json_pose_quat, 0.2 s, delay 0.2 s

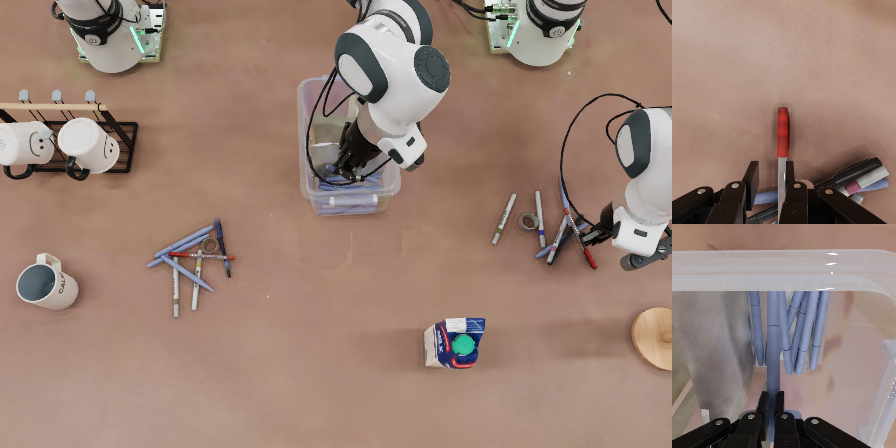R 390 33 123, -1 -38 -92, 100 6 -3, 8. L 525 563 39, 0 1 -100, 41 -91 -1, 25. Camera 860 38 1059, -35 -1 -94, 1 100 -2
{"right": {"position": [0.390, 0.033, 0.123], "rotation": [0.131, 0.669, 0.717, -0.145], "gripper": 0.008}, "left": {"position": [0.525, 0.563, 0.039], "rotation": [0.004, -0.978, -0.207, -0.001], "gripper": 0.025}}

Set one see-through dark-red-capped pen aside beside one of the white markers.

{"right": {"position": [0.399, 0.035, 0.121], "rotation": [0.137, 0.678, 0.710, -0.134], "gripper": 0.021}, "left": {"position": [0.530, 0.559, 0.013], "rotation": [0.000, -0.977, -0.215, 0.002], "gripper": 0.026}}
